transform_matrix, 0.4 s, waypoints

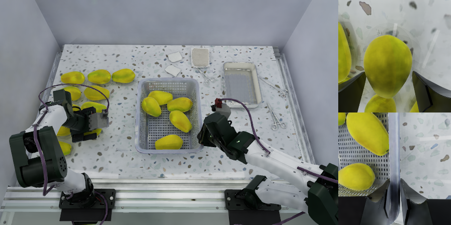R 222 -120 96, 65 26 -71, 2 -94 -33, 14. L 267 347 43, 23 -31 -92, -97 -13 -19, 72. Camera -159 7 962, 49 0 -87, 1 -100 0
right matrix: 0.756 0.015 0.655 0.222 -0.203 -0.945 0.257 -0.120 0.623 -0.327 -0.711 0.096; gripper: 0.014
left matrix: 0.065 -0.972 0.226 0.267 -0.941 -0.135 -0.310 0.347 0.331 -0.193 -0.924 0.043; gripper: 0.072

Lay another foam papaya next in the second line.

right matrix: 0.756 0.015 0.655 0.222 -0.203 -0.945 0.256 -0.120 0.623 -0.326 -0.711 0.096; gripper: 0.000
left matrix: 0.056 -0.974 0.221 0.262 -0.943 -0.125 -0.309 0.343 0.329 -0.191 -0.925 0.069; gripper: 0.074
